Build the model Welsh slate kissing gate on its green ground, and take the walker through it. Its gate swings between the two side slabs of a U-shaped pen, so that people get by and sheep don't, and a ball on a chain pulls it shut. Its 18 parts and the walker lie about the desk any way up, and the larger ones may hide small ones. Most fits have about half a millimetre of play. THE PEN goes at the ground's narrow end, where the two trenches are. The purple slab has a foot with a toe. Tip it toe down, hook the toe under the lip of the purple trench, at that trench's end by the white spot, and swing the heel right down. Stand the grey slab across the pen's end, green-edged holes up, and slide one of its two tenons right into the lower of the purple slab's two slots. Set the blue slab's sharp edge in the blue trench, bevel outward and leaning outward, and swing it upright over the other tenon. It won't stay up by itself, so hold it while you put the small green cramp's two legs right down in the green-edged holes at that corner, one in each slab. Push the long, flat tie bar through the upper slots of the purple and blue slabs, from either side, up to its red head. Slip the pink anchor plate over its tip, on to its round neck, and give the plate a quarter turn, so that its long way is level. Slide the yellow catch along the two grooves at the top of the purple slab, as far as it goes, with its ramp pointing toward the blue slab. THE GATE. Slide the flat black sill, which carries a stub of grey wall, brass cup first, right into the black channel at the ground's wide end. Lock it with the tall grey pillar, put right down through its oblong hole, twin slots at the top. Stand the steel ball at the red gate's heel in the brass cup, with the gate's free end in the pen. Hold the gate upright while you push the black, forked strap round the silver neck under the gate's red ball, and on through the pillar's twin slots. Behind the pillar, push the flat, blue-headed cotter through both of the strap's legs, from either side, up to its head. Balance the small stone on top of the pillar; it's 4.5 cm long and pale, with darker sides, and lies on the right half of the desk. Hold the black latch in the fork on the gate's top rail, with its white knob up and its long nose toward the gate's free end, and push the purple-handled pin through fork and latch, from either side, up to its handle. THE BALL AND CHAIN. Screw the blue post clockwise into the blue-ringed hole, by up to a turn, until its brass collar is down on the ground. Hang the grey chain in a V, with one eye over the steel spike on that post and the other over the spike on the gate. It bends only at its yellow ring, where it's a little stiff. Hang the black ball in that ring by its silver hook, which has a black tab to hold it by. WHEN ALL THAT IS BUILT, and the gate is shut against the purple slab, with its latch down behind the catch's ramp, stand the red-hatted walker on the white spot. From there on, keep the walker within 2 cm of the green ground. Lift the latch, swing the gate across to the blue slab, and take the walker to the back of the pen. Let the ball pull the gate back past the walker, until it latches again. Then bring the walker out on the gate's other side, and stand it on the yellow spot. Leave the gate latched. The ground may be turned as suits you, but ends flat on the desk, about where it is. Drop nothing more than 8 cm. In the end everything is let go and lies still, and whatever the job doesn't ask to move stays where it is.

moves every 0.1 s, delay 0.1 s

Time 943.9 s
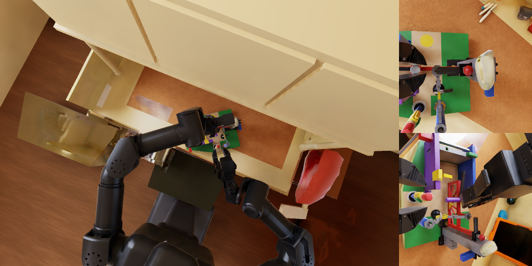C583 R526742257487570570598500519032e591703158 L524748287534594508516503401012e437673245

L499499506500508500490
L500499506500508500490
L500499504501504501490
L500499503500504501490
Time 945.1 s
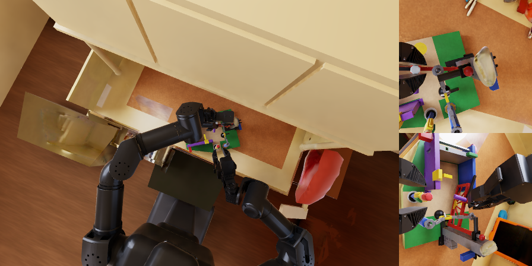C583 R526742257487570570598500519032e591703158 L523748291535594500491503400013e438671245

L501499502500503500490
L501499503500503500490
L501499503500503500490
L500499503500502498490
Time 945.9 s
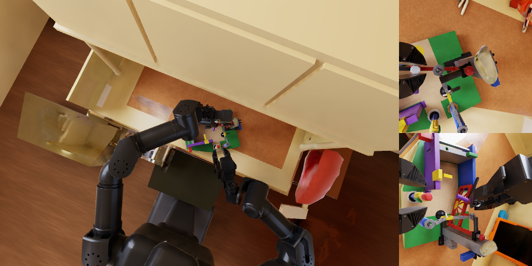C583 R526742257487570570598500519032e591703158 L523747293538592497483503401013e435673245

L500499500499500496490
L500499500499500496490
L500499500499500496490
L500499500499500496490
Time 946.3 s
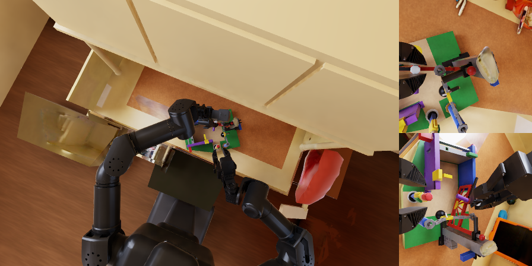C583 R526742257487570570598500519032e591703158 L523747293543590496483503401013e432675246

L500499500499499496490e489509502
Le493507502
hold
hold
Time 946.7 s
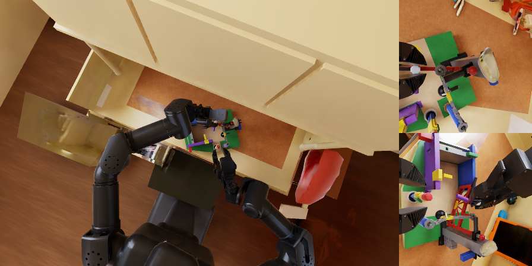C583 R526742257487570570598500519032e591703158 L523747293546588495484503401013e428677247

hold
hold
R500502502
R500504504500499500500
R499506505
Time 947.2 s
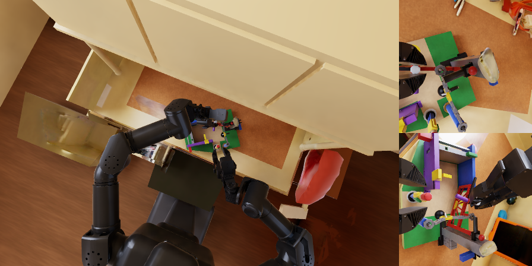C583 R526742258486570570598500519032e591703158 L523747293547588495484503401013e428677247

R500506504499499500500
R499505503
R500503503500499499500
R499503503
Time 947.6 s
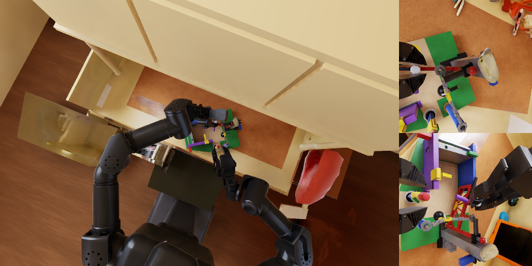C583 R525745259485571569598500521032e590704159 L523747293547588495484503401013e428677247

R500503503
R500503503500499500500
R500503503
R501503502
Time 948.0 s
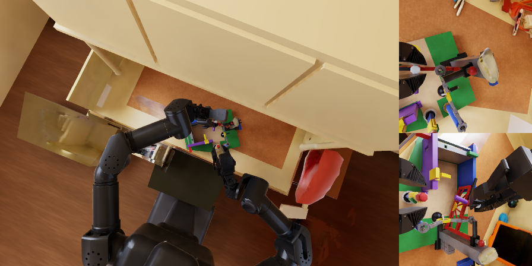C583 R525746260485570569598500522032e590704160 L523747293547588495484503401013e428677247

R500503501
R500503501
R499502502
R500502502
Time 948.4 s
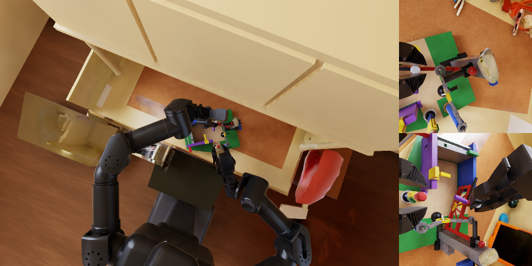C583 R525746261485571569598500522032e590705160 L523747293547588495484503401013e428677247

R500502502
R500502501
R500503501
R500503502
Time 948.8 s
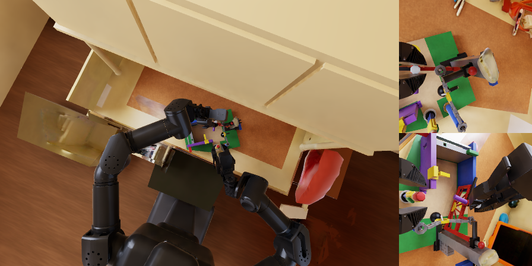C583 R525747262485571569598500522032e589705161 L523747293547588495484503401013e428677247

R500502502
R499502502
hold
R500501500499499500468
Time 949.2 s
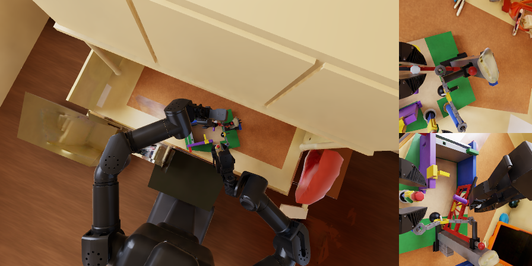C583 R525748263485571569598500522032e589705161 L523747293547588495484503401013e428677247

R501500500499499500468
R501499501500500500478
R500499500500500500486
R500500500500500500486
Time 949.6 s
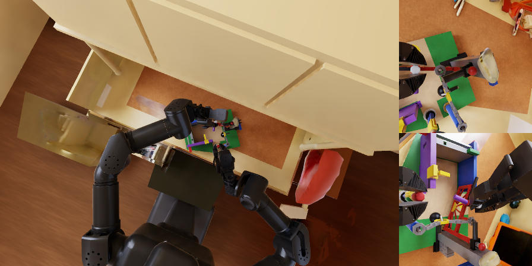C583 R525748263484571569597500522015e589705161 L523747293547588495484503401013e428677247

R500500500500500500486
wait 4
R500497500
R500494500500501500490
R501495502500504500490
R500497504500506500490
R499499504500507500490
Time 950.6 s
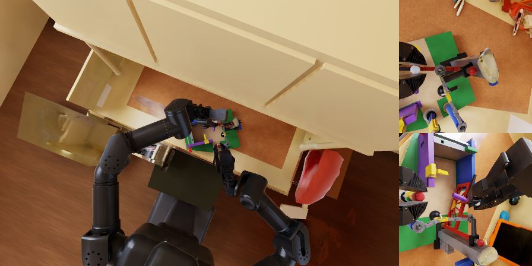C583 R525747263487571569598500519015e588705162 L523747293547588495484503401013e428677247

R500501503500507500490
R499502503500507501490
R499502503500507501490
R500502503499507500490
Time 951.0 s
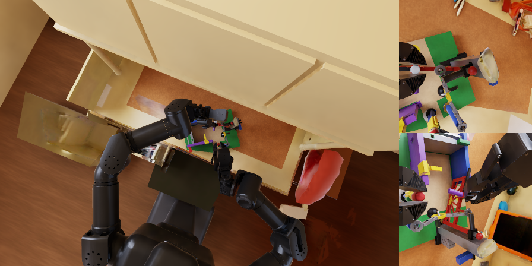C583 R525746265495571571600500508015e586707164 L523747293547588495484503401013e428677247

R501502503499507500490
R500501504500507501490
R500502504500507501490
R500502504499507500490
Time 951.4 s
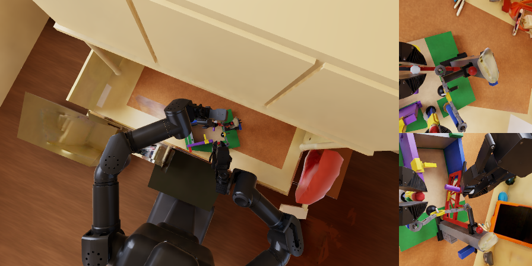C583 R526746267502571571600500498015e584709167 L523747293547588495484503401013e428677247

R500502505499507500490
R500502506500507500490
R501503506500507500490
R500502507500507500490
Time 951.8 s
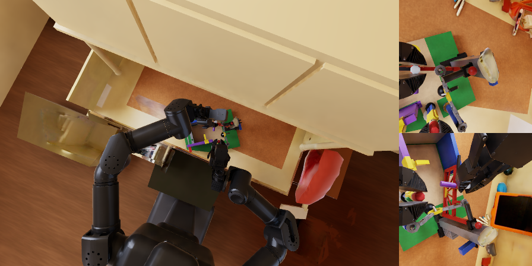C583 R526746269509571570599500487015e581711170 L523747293547588495484503401013e428677247

R500502509499507500490
R498502511499506500490e492495513
R497501513500506500490e491493514
R498499511500505500490
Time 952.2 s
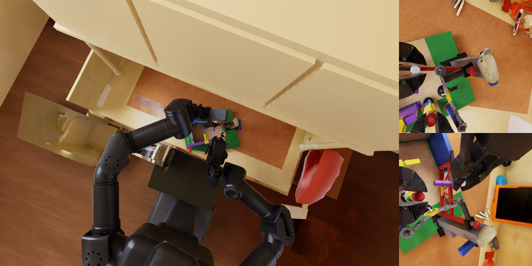C583 R525747273516571568598500478015e577711175 L523747293547588495484503401013e428677247

R495500509500505500490
R493500510500507500490
R493501507500504500490
R494501504500504500490e494492510
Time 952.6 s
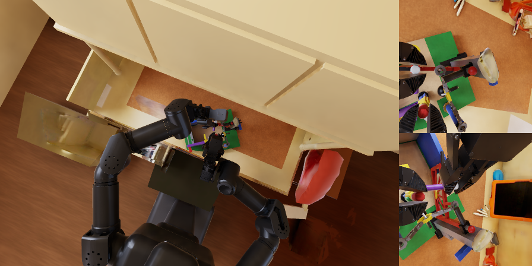C583 R523746277521571567596500471015e572711180 L523747293547588495484503401013e428677247

R493500504500506500490e492490512
R489499504500506499490
R490500504500506499490
R490501506500505500490
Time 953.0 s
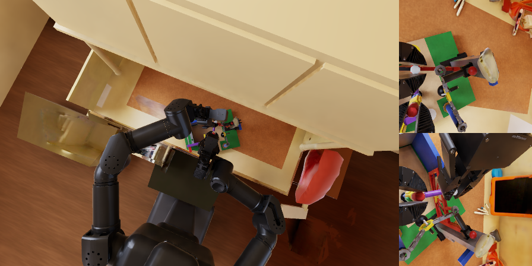C583 R519746278526571565593500463015e568709184 L523747293547588495484503401013e428677247

R489501507500505500490e488490513
R494501504e495485510
R495499506
R493500509
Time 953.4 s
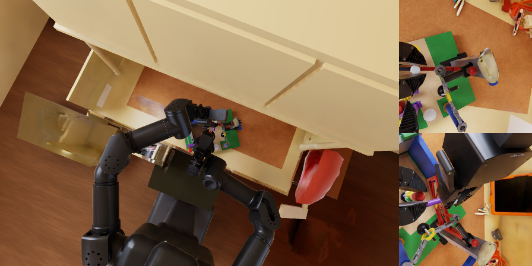C583 R515747280530571564591500458015e564706189 L523747293547588495484503401013e428677247

R493500507
R493500506e495485508
R491500507500499500490e495481509
R493498506
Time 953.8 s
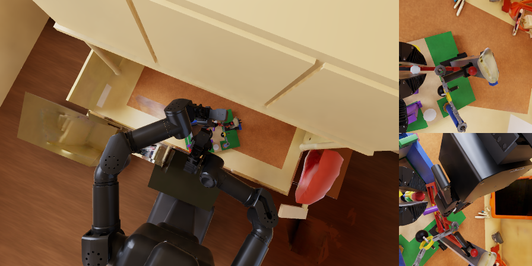C583 R511747283529571564591500458015e561703191 L523747293547588495484503401013e428677247

R496499504500497499490
R495500502500495500490
R495500502500495500490e504486501
R496500501500495500490e505484501
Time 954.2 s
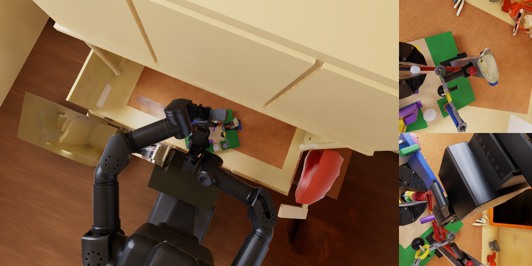C583 R508747284525571565593500464015e561700193 L523747293547588495484503401013e428677247

R498498501501495499490
R498499499500495500490
R498500499500494500490
R498499500500494500490
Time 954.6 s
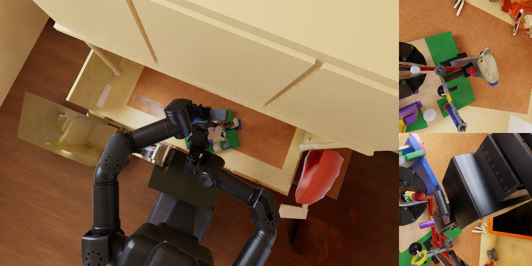C583 R507747285520571567596500471015e562696193 L523747293547588495484503401013e428677247

R499500500500495499490e505488499
R498499500500495499490e504487500
R499499500500495499490
R499500499500495500490
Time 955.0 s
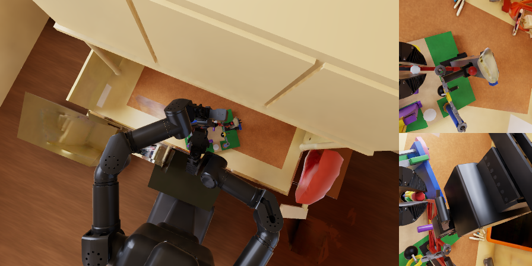C583 R505747285515571569598500479015e564693192 L523747293547588495484503401013e428677247

R499500499500495500490
R499499499500494500490
R499499499500494500490
R499499500500495500490
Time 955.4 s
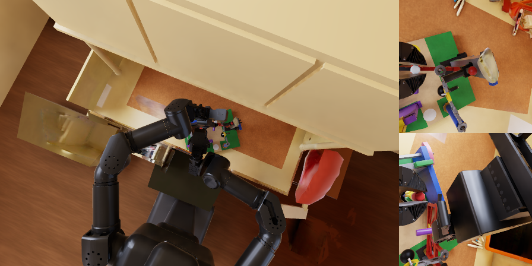C583 R504747284509571569599500487015e566691191 L523747293547588495484503401013e428677247

R498499500501495500490
R499499500501495499490
R500500499500495499490
R499499499500494500490
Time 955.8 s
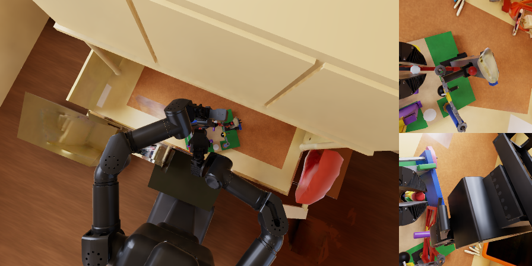C583 R503747284504571570600500495015e567690190 L523747293547588495484503401013e428677247

R500499499500495500490
R500499499500495500490
R498499499500494500490
R500499500501495499490
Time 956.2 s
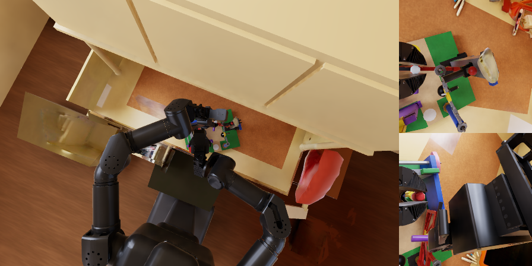C583 R501747283497571570600501503015e569689189 L523747293547588495484503401013e428677247

R500499500501495499490
R499500499500495500490
R499499499500495500490
R500500499500495500490
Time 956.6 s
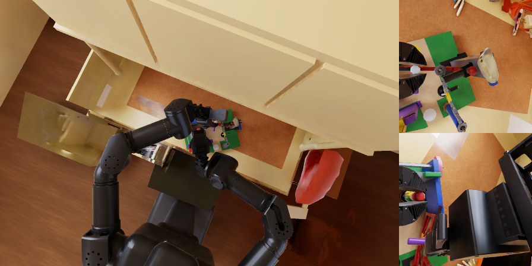C583 R500747283492571570599500511015e570687189 L523747293547588495484503401013e428677247

R500500499500495500490
R500500499500495499490
R500499500500495499490
R500499500500495500490
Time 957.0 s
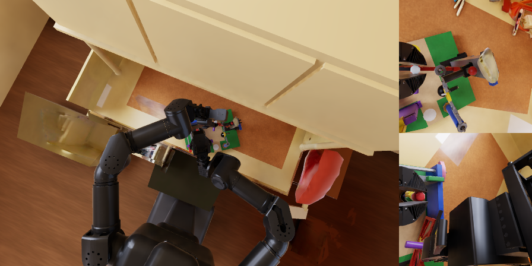C583 R499747282486571569598500520015e571686188 L523747293547588495484503401013e428677247

R502499501501495500490
R502500500501495500490
R501500499500495500490
R500499499500495499490
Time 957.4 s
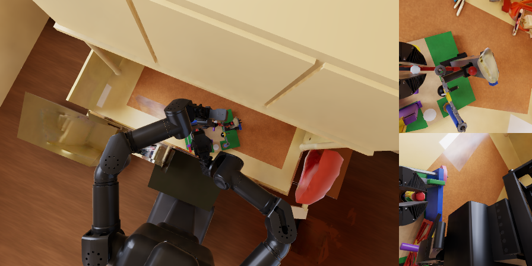C583 R498747282480571568596501528015e572685187 L523747293547588495484503401013e428677247

R500499501500495499490
R501500501500495500490
R502500500500495500490
R502499500500496500490
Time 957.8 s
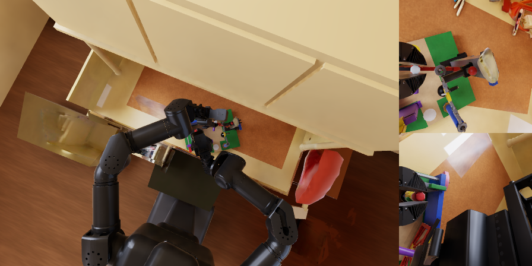C583 R497747281474571565593501536015e572684187 L523747293547588495484503401013e428677247

R502499501
R503500501
R503500501
R503500501
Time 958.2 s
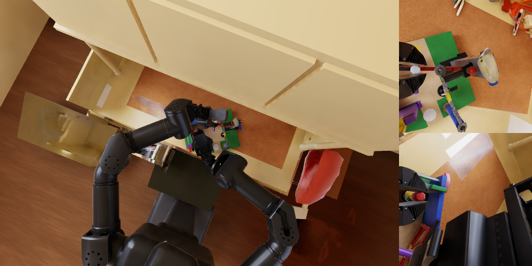C583 R497747281473571565592501538015e573683187 L523747293547588495484503401013e428677247

R502500501
R502500501
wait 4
L500500500500500500514
L500500500500500500511
L499500500500500500509
hold
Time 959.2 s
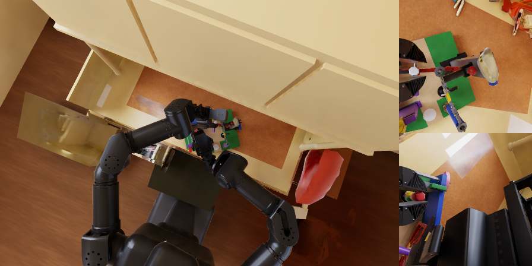C583 R497747282473571565593501538015e573683186 L523747293547588495484503401021e428677247

hold
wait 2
L498495501
L495491501
L493488501
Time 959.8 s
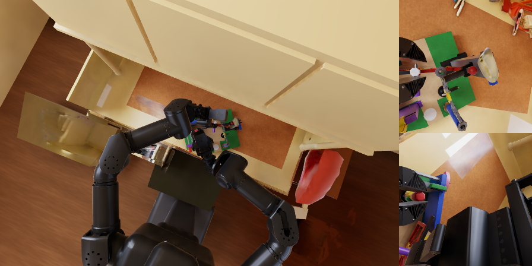C583 R497747282473571565593501538015e573683186 L523746293547588495484503401023e428676247

L493487501
L494486501
L496491501
L496491500
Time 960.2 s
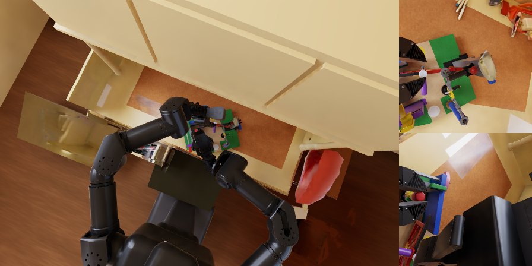C583 R497747282473571565593501538015e573683186 L520741293547588495484503401023e425674247

L494490499
L496492500
L499497500
hold
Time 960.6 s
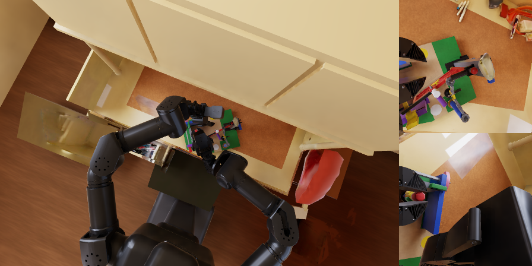C583 R497747282473571565593501538015e573683186 L518738293547588496484503401023e424672247

hold
hold
hold
hold
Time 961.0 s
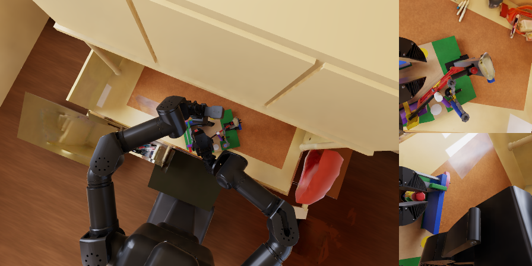C583 R497747282473571565593501538015e573683186 L518738293547588495484503401023e423672247

L495500502
L490500504
L486500507
L486500507
L489500505
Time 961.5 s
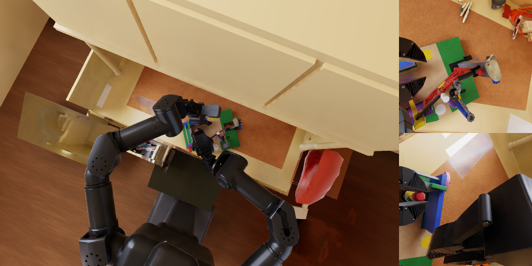C583 R497747282473571565593501538015e573683186 L514738295547588495484503401023e421672247

L489500505
L488500505
L486500507
L487500507
